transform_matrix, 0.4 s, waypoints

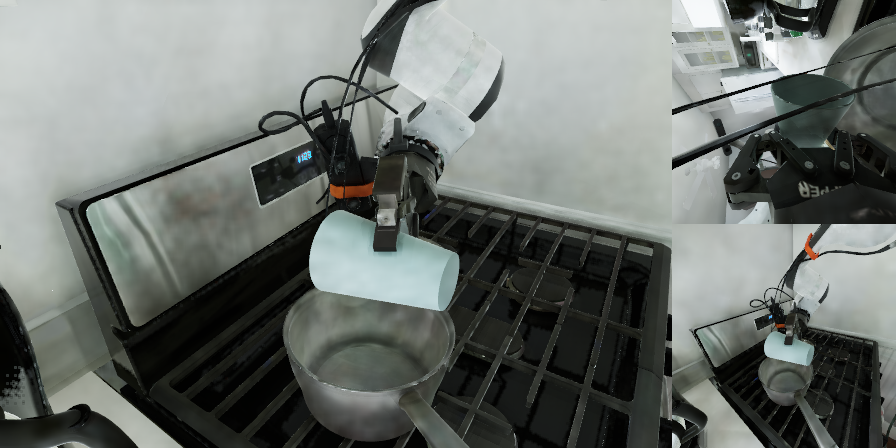R 501 66 256, -35 89 -30, -3 -33 -94, 72. Camera 334 387 502, 52 -72 -47, -82 -57 -4
matrix: 0.937 -0.028 -0.348 0.501 0.320 -0.327 0.889 0.066 -0.139 -0.945 -0.297 0.256; gripper: 0.072

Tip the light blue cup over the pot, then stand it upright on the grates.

matrix: 0.940 -0.049 -0.339 0.502 0.303 -0.339 0.891 0.069 -0.158 -0.939 -0.304 0.258; gripper: 0.033
